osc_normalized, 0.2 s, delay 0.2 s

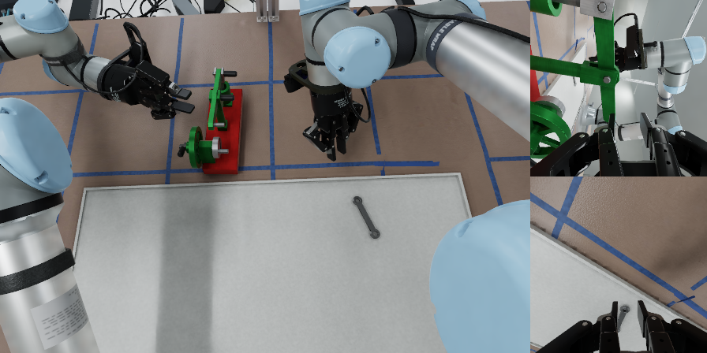R 540 -135 91, -37 -16 -91, 58 -81 -10, 26. L 617 162 177, -38 -92 7, 20 -1 98, 33. Camera 176 -4 792, 41 2 -91, -2 -100 -4

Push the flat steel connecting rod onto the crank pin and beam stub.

[-0.095, -0.040, -0.023, -0.032, 0.018, -0.054, 0.40, 0.000, 0.000, 0.000, 0.000, 0.000, 0.000, 0.24]
